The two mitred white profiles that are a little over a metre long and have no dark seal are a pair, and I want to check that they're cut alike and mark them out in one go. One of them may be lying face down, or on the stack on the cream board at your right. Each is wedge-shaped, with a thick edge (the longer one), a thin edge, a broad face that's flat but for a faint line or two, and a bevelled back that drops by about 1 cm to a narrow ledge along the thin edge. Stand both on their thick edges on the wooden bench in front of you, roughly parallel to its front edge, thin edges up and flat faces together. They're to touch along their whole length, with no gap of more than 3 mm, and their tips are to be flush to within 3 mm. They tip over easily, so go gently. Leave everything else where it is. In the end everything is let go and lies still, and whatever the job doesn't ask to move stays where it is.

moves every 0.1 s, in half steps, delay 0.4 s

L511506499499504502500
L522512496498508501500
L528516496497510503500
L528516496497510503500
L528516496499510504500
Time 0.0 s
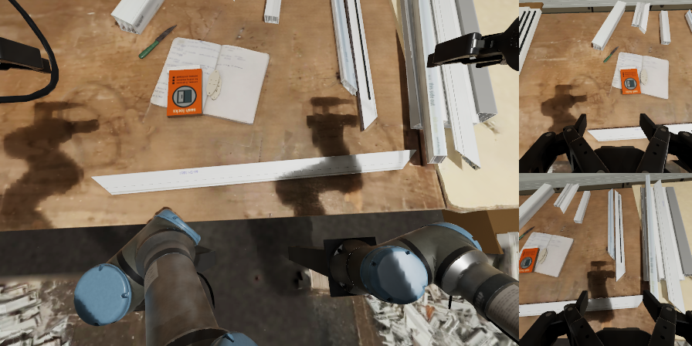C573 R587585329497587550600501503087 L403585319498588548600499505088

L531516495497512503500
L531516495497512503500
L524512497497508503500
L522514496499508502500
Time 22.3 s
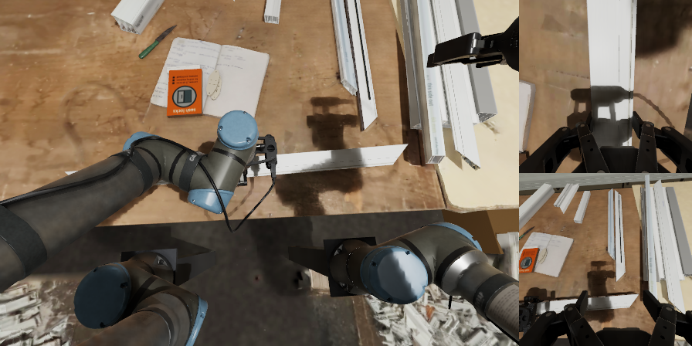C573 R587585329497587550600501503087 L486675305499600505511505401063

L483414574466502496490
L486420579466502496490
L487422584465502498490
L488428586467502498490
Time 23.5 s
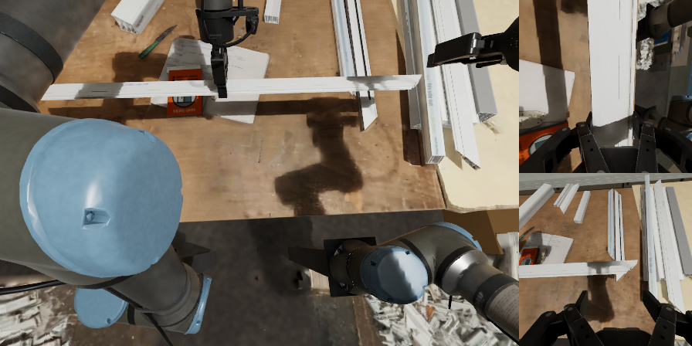C573 R587585329497587550600501503087 L479631346504584446506446416063

R496504501501498498500
R484514504498494493500
R467528505498488487500
R450540508498484479500
R434550509500478473500
R422552509504472468500
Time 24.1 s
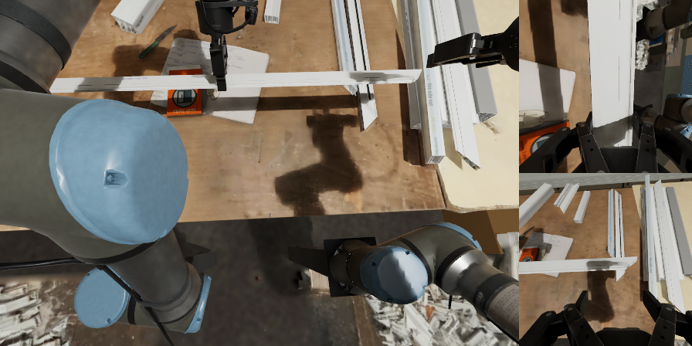C573 R587586329498587550600500504087 L479631345504584445506445417063

R414552509507468464500
R405546509512466462500
R400538507517464464500
R394530503521462467500
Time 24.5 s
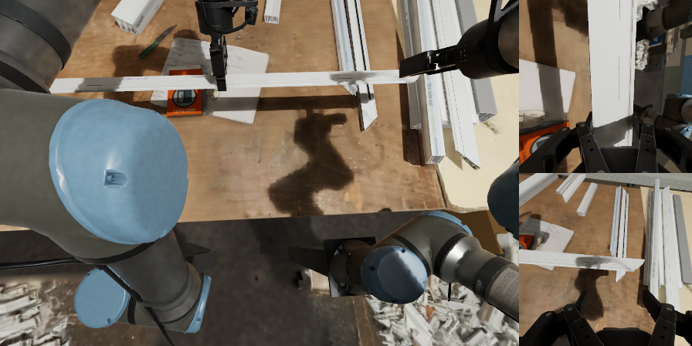C573 R577593330504587549598487515087 L479631345504583445506445417063

R396522497524462470500
R403514495523466474500
R414508493523470480500
R433506494517478486500
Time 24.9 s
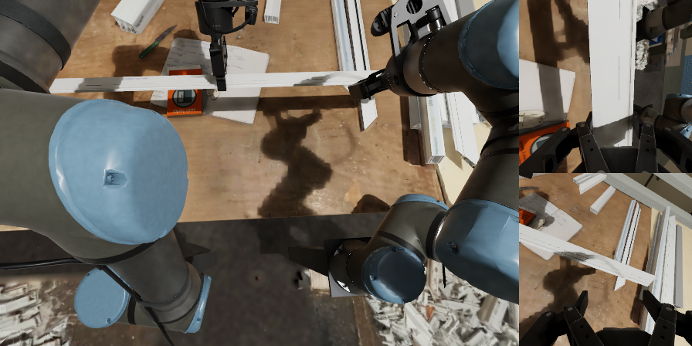C573 R558601332512579560585461535087 L479631345504583445506445417063

R456504493511484493500
R482502497505494497500
R494500498
hold
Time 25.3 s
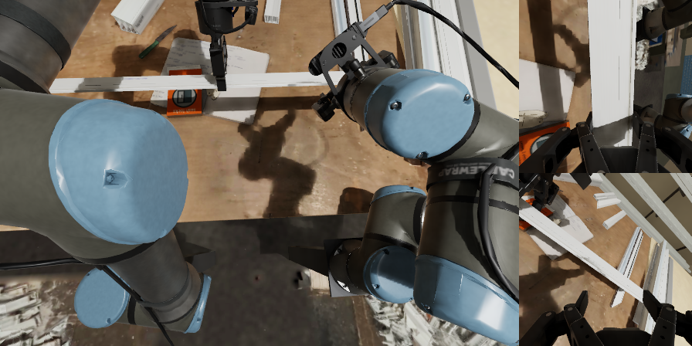C573 R542603331509568572571444544087 L479631345504583445506445417063

hold
hold
R486502504501496496500
R454512513506484487500
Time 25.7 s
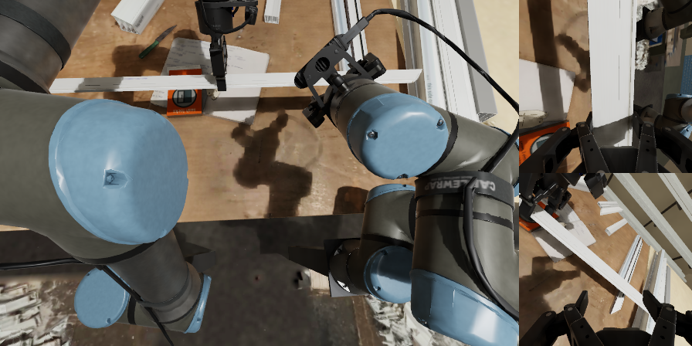C573 R539603330508567574569442544087 L479631345504583445506445417063

R408524522513470472500
R368540522519458460500
R344550517522452450500
R341560508525448447500
R351564496527450447500
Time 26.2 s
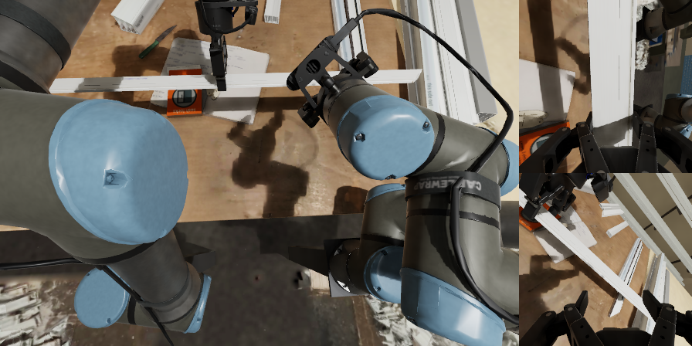C573 R532605332507564577561436548087 L479631345504583445506445417063

R374560487525456451500
R405548483521466460500
R441532488515480473500
R475516494505490489500
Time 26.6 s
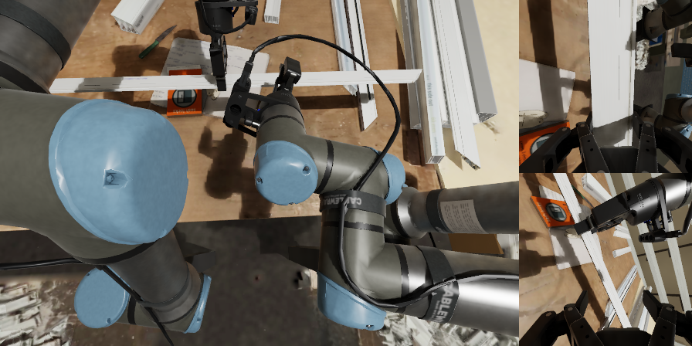C573 R508613334501552585527418550087 L479631345504583445506445417063

R494504498
hold
hold
hold
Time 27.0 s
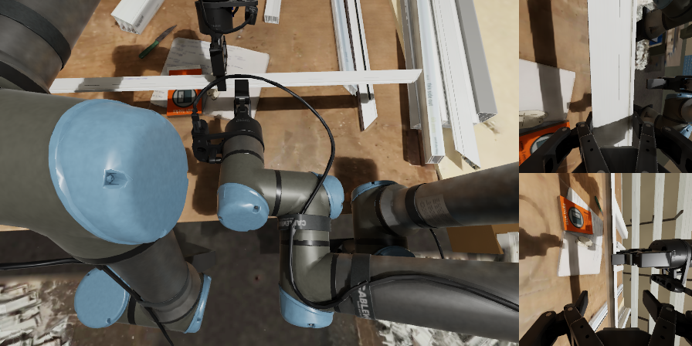C573 R492621332494542590498409542087 L479631345504583445506445417063

hold
R501506511500500500460
R499510523501500498460
R499516531501500498460
R498514529499500498472
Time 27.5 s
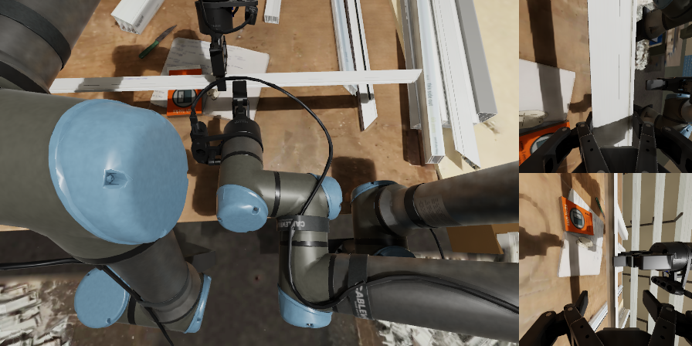C573 R491621332493542590498409542087 L479631345504583445506445417063

R498514527498500499487
R499508516
R500508515
R500508515
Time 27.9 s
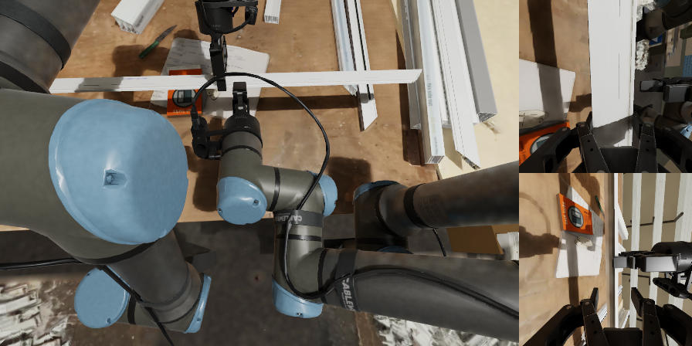C573 R491623336494542590497409542051 L479631345504583445506445417063

R499510518
R499510518
R497508516
R500508515
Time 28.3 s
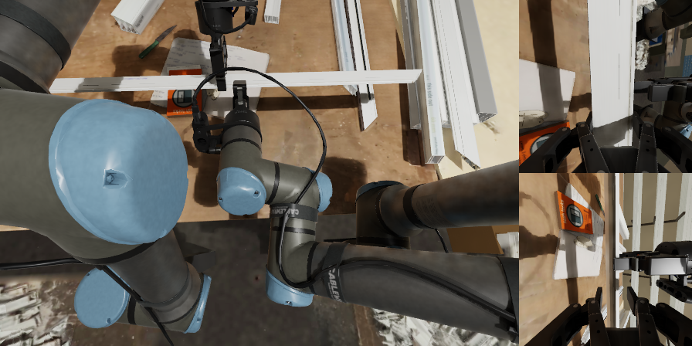C573 R491624339494543590497410543043 L479631345504583445506445417063

R498506512
R499506510
R499506510
R499504510
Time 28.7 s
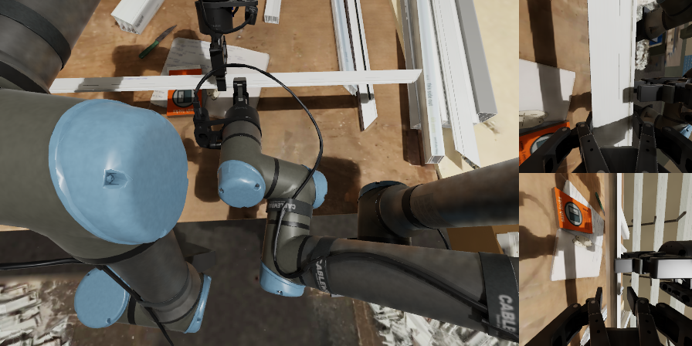C573 R491626342494543590497410543043 L479631345504583445506445417063

R499504510
R498504508
R498504506
R498502506
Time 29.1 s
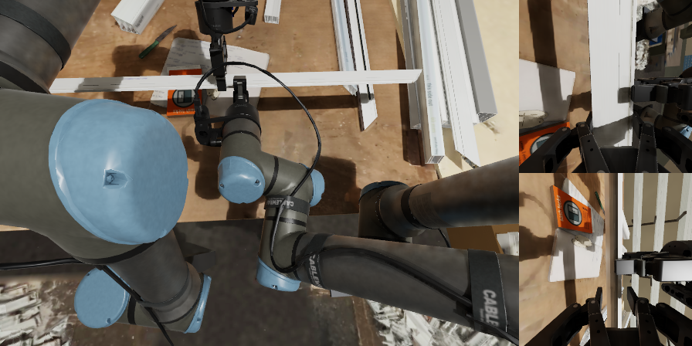C573 R491627344494543590497410543043 L479631345504583445506445417063

R500502506
R498502506
R498504506
R498504506
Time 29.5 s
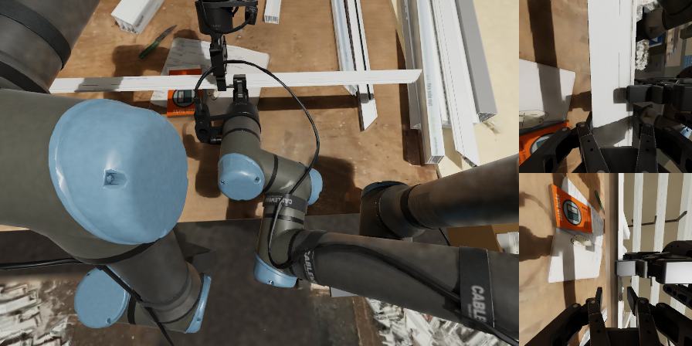C573 R490627345494543590497410543043 L479631345504583445506445417063

R500502506
R499502504
R499502504
R498504506
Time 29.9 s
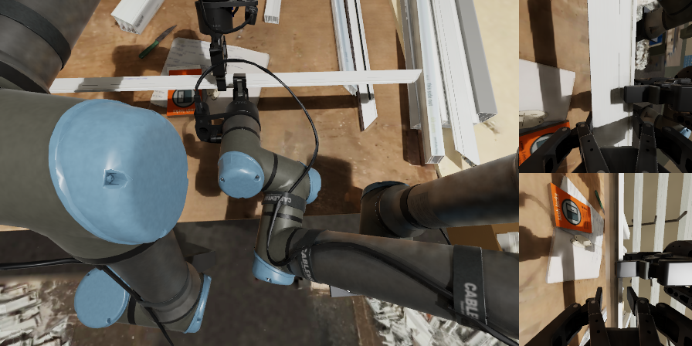C573 R490628346494543590497410543043 L479631345504583445506445417063

R500502506
R498502506
R499500502500500500460
R499502502500500500460
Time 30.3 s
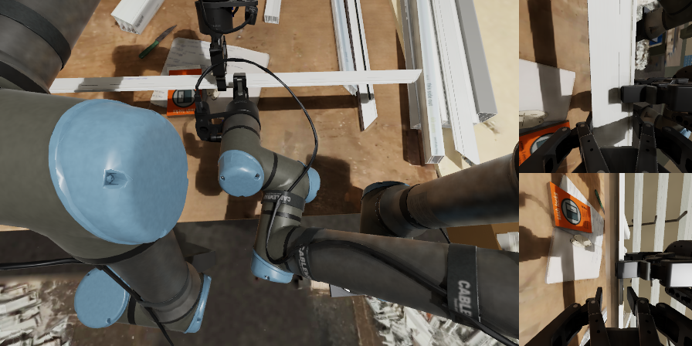C573 R490628347494543590497410543043 L479631345504583445506445417063

R500500500500500500460
R500500500500500500472
R500502500501500498481
R500502500501500498481
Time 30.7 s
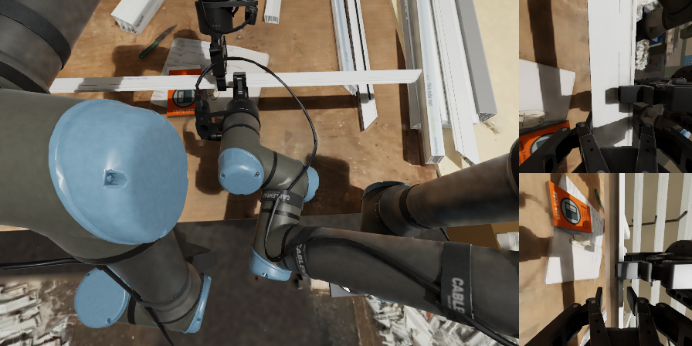C573 R490628348494543590497410543028 L479631345504583445506445417063

R500502500501500498481
hold
hold
hold
